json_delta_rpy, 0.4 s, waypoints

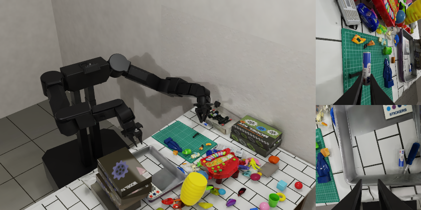R 674 12 121, 37 19 -91, -8 -97 -24, 25. L 684 419 95, 60 -50 -62, 5 -75 66, 12. Base. Camera 1783 -621 1225, -68 46 -56, 56 83 0

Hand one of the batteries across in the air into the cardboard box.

{"right": {"position": {"x": 7.5, "y": -18.9, "z": -22.5}, "rotation": {"roll": -24.2, "pitch": 1.5, "yaw": -7.0}, "grip": 0.26}, "left": {"position": {"x": 23.7, "y": 119.4, "z": -10.3}, "rotation": {"roll": 24.7, "pitch": 4.3, "yaw": 5.3}, "grip": 0.05}}
